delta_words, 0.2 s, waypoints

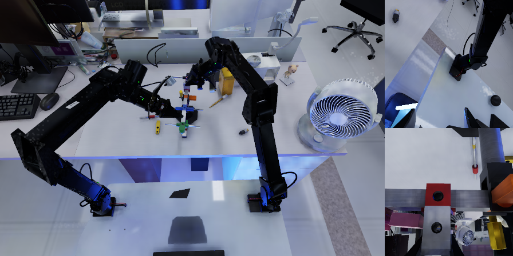R -30 665 666, -73 68 3, -6 -2 -100, 20. L -54 561 413, 85 50 -15, 30 -71 -64, 41. Camera 835, -1 84 54, 100 1 0

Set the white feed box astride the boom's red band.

R down 1 open 16 L right 0 tipaway 0 open 1
